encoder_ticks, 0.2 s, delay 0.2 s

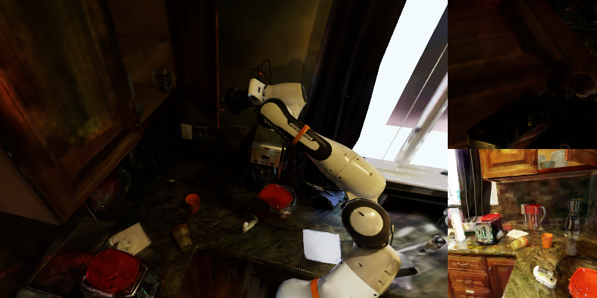R joints -85 46 105 -87 -9 143 -123, 731 -67 618, 77 55 -32, -32 -10 -94, 0. Camera -63 316 1062, 70 -35 -62, -45 -89 0
1084,2573,3238,1062,1945,3676,648,0

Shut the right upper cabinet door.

1082,2518,3259,1016,1948,3746,698,0
